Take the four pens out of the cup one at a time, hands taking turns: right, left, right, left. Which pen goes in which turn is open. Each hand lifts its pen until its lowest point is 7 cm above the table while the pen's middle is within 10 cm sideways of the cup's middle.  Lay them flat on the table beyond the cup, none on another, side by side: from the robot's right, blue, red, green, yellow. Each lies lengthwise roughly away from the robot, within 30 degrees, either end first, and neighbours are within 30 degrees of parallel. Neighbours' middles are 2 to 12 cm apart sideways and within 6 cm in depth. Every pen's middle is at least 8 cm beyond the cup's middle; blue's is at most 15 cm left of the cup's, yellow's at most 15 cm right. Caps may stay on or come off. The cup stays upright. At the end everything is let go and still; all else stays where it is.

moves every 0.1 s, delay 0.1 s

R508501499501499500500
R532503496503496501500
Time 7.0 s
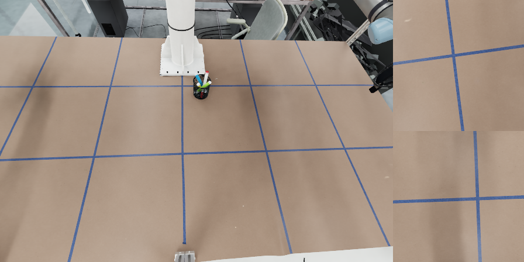C565 R304623319506599490400506498087 L687616349505600492400506508088

R567506494506491503500
R610509496509485504500
R650513506512479505500
R628511508510482504500
R650513525511479505500
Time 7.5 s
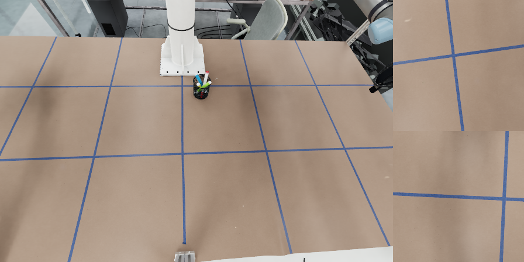C565 R327626318504600497401503488087 L687616349505600492400506508088

R612510523508484503500
R635511542510481504500
R602508535508485503500
R626508556510481503500
R595506546508485502500
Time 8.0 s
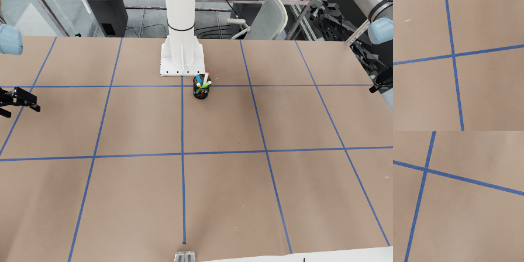C565 R365629326499600508405501470087 L687616349505600492400506508088

R613505567509482502500
R585503554507486501500
R596500571508484501500
R595497581509483501500
R575497567507486500500
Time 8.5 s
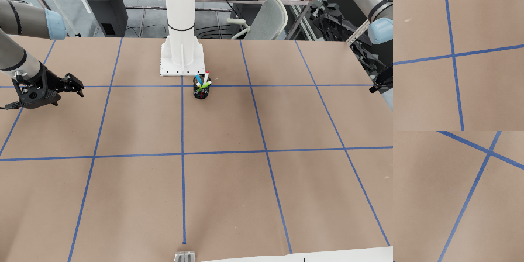C565 R396631344495599516411503454087 L687616349505600492400506508088

R567495566507487500500
R550495553505490500500
R534496537503493500500
R521497523502495500500
R512498513
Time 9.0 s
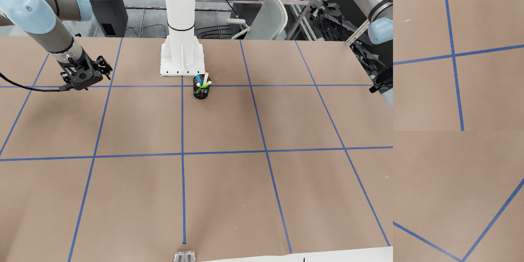C565 R414630362492597522418506444087 L687616349505600492400506508088

R506499506
R503499503
R502499501
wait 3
R505502500
R517508499501498501500
R536517499502495503500
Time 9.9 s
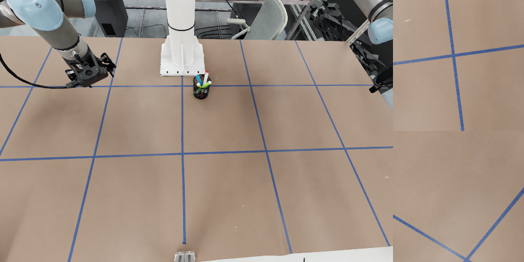C565 R417629364492597522419506442087 L687616349505600492400506508088

R558527501504491505500
R583535505505487507500
R606538514506484508500
R626537525507481509500
R602527524506485507500
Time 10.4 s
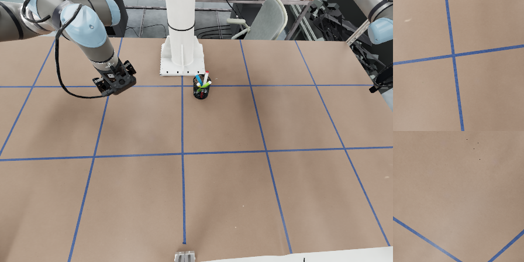C565 R436638365484596525425505434087 L687616349505600492400506508088

R611520535506484507500
R618512547507483507500
R594507540505486506500
R603500551506484506500
R605492559506483506500
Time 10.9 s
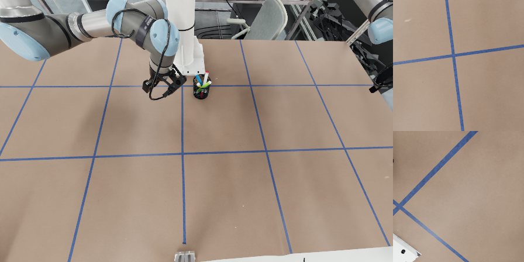C565 R469644375473592527437504423087 L687616349505600492400506508088

R608485567506482506500
R584485555505486505500
R576481554504487505500
R563480548504489504500
R549483539503491503500
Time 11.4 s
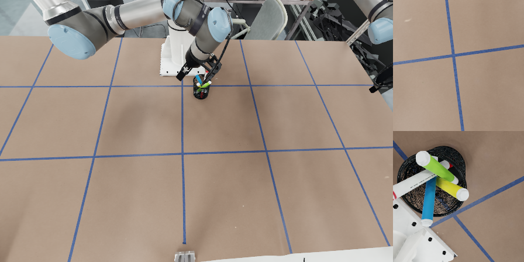C565 R497640392463589527449505414087 L687616349505600492400506508088

R534487528502494502500
R520492517501496501500
R511496509
R505498504
R503499502
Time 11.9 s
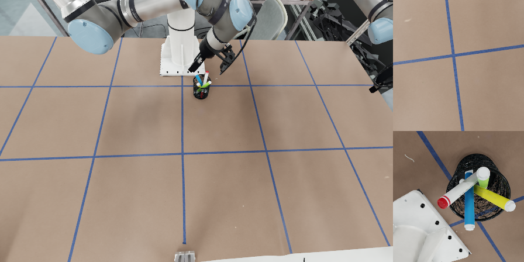C565 R507637400460588527455506411087 L687616349505600492400506508088

hold
hold
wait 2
R501505499500501500460 L500500500500500500460
R503510499500501500460 L500500500500500500460
R504515498500501500460 L500500500500500500460
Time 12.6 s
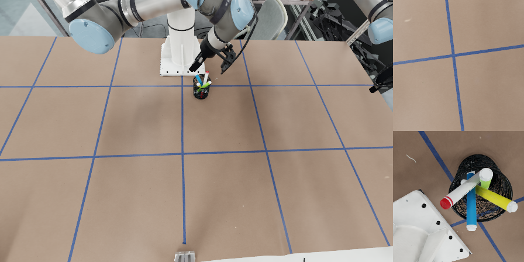C565 R508637400459587526455506411087 L687616349505600492400506508088

R505518498
R503515498500501500474 L500500500500500500467
R503515498500501501489 L500500500500500500482
R502515498 L500500500500500500493
R502515499 L500500500500500500493
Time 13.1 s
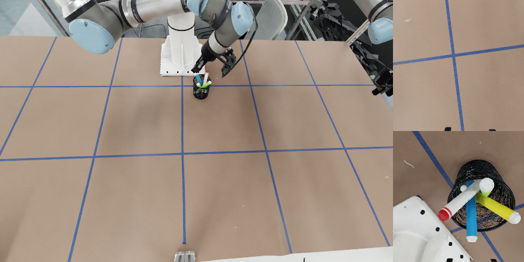C565 R509641400460587527454506411047 L687616349505600492400506508045

R502514499
R502513499
R502512499500501500500
R502511499
R501511499
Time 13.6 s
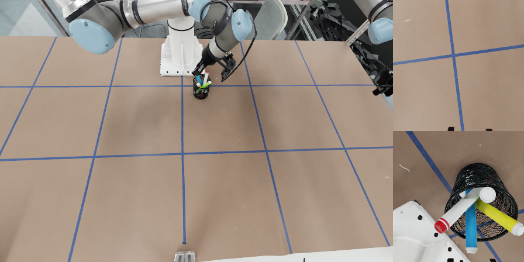C565 R510645399459587527454506411046 L687616349505600492400506508041

R501511500
R500510500
R499510500
R499509500
R499509500
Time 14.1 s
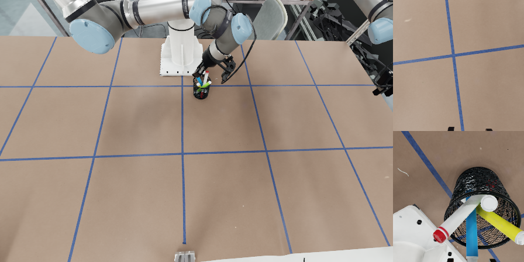C565 R511647399460587527454506412046 L687616349505600492400506508041

R499508500
R499507500
R498506500
R498506500
R498506500
